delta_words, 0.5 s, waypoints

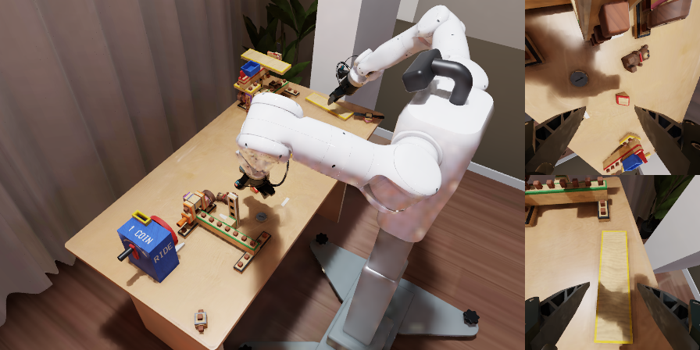R 311 981 1429, -36 86 35, 70 1 71, 76. L -16 935 874, -1 92 38, -64 -30 71, 75. Camera 1036, 0 71 70, 100 0 0

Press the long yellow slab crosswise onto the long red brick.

R left 14 down 38 away 15 tipaway 0 open 1 L right 0 tipaway 0 open 1
